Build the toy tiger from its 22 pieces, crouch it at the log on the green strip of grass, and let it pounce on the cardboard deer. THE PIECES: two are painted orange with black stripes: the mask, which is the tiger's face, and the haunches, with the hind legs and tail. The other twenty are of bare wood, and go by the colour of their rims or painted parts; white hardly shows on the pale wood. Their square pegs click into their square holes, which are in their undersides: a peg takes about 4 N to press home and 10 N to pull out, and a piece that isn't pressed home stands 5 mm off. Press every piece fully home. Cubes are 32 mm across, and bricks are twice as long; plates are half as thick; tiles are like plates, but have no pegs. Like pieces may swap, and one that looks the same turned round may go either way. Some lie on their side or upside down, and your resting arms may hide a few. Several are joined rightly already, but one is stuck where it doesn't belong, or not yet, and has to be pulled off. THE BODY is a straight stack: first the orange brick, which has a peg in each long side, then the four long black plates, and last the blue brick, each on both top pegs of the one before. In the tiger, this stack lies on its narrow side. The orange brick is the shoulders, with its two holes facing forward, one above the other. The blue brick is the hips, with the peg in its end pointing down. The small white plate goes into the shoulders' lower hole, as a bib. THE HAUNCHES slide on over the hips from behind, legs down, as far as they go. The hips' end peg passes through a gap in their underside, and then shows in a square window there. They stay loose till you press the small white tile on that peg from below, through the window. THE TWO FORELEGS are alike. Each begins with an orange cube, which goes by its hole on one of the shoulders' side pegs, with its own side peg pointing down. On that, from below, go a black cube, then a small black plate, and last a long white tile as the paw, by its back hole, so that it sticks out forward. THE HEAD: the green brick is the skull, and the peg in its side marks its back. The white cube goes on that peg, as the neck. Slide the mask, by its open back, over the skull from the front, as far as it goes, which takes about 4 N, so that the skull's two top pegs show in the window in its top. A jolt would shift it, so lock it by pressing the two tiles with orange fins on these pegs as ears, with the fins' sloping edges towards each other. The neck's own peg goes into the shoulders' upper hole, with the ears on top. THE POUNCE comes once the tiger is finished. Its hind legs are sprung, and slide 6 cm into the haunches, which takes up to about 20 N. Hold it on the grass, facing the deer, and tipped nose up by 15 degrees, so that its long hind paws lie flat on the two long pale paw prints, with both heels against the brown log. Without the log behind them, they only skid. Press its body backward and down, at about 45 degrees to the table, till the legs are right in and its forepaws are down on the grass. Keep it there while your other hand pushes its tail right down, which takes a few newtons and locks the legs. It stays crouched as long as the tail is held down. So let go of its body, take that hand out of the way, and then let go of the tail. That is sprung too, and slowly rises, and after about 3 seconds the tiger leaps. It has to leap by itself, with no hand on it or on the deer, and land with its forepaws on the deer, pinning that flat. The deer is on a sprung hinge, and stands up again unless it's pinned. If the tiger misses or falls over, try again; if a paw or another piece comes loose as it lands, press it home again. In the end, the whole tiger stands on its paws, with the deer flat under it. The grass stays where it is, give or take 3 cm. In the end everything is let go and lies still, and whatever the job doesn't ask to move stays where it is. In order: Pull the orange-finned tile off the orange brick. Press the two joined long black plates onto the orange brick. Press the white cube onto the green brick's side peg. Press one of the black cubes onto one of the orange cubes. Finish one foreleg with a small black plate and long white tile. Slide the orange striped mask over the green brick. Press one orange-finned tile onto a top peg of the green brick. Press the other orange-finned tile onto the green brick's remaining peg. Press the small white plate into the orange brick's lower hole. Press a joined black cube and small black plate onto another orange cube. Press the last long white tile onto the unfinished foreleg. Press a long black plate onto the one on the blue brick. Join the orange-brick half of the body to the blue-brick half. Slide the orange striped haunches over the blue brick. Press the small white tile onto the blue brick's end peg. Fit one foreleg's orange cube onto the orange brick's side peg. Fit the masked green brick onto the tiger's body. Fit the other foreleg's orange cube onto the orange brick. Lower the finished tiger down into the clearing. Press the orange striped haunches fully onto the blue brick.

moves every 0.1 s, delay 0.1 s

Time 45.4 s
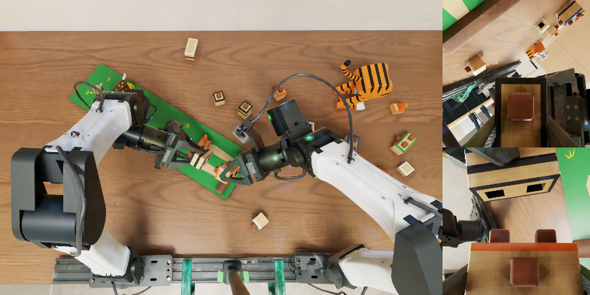C571 R503665289419555481541577548064 L489664297587545480546439564031

R501501499 L502499497497499499490
R499502499502500500490 L502498497
R497503498505499501490 L502498497
R495503500505499501490 L502499497
R494502502505500501490 L502499497
R493501505504501500490 L502498497
